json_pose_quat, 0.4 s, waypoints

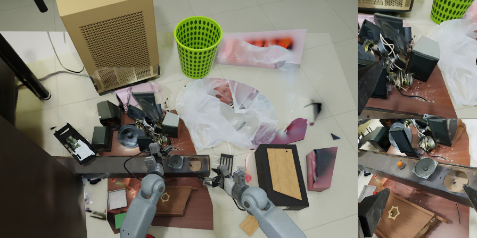R 446 -113 321, 53 60 -60, 48 -80 -36, 90. L 611 111 324, 90 -2 -43, 10 -97 24, 101. Camera 74 -16 1528, 48 3 -88, 2 -100 -2
{"right": {"position": [0.446, -0.113, 0.321], "rotation": [0.273, -0.879, -0.165, -0.355], "gripper": 0.090}, "left": {"position": [0.611, 0.111, 0.324], "rotation": [0.078, 0.838, 0.107, 0.529], "gripper": 0.101}}

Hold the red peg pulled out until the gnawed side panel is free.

{"right": {"position": [0.405, 0.008, 0.267], "rotation": [0.294, -0.856, -0.302, -0.299]}, "left": {"position": [0.640, 0.069, 0.279], "rotation": [0.071, 0.880, 0.122, 0.453]}}
